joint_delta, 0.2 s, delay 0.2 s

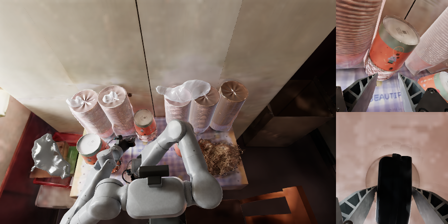R joints 5 -103 -39 -105 116 34 -24, 171 142 73, 0 17 -99, 100 4 1, 53. L joints 119 -46 -98 -138 -82 40 27, 374 165 231, 73 -39 -57, -16 -90 41, 34. Camera -92 -45 1283, 53 -2 -85, -6 -100 -1

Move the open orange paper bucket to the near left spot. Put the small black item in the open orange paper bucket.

R431506484535456510492515 L500500500500500500500499
